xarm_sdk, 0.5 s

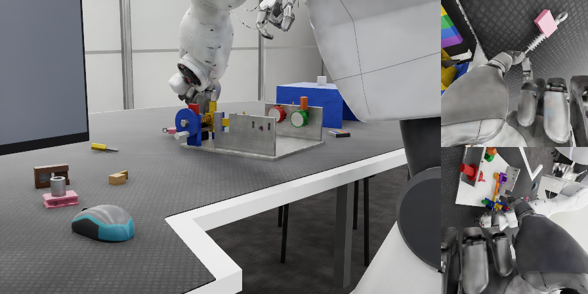R 460 -213 266, -51 42 -75, -86 -15 49, 30, tips -52 -77 196, -49 -115 196, -28 -79 94, -8 -80 88, 11 -86 81. L 587 -35 22, 35 17 -92, 68 -72 12, 0, tips -42 94 183, -43 103 185, -26 85 90, -5 87 85, 13 92 75. Camera -397 926 251, 67 -72 -20, -73 -68 0
right.set_servo_cartesian([459.9, -213.0, 266.3, 146.8, 25.7, -95.7])
right.set_gripper_position(269)
right.move_thumb(-52.1, -76.9, 196.1)
right.move_index(-49.4, -115.2, 196.1)
right.move_middle(-28.1, -78.8, 94.2)
right.move_ring(-7.5, -80.3, 88.3)
right.move_little(11.3, -86.3, 80.9)
left.set_servo_cartesian([587.5, -34.8, 22.5, 172.6, -21.5, 45.8])
left.set_gripper_position(0)
left.move_thumb(-42.0, 94.2, 183.1)
left.move_index(-42.8, 103.0, 185.3)
left.move_middle(-26.5, 84.6, 90.3)
left.move_ring(-5.0, 87.1, 84.7)
left.move_little(12.7, 92.3, 75.1)

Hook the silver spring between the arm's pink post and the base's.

right.set_servo_cartesian([459.9, -213.0, 266.3, 146.9, 25.7, -95.7])
right.set_gripper_position(274)
right.move_thumb(-52.0, -77.4, 196.0)
right.move_index(-49.2, -114.7, 195.9)
right.move_middle(-28.1, -78.7, 94.4)
left.set_servo_cartesian([588.6, -34.2, 43.5, 172.4, -21.5, 46.2])
left.move_thumb(-42.1, 94.0, 183.2)
left.move_index(-43.1, 103.8, 185.7)
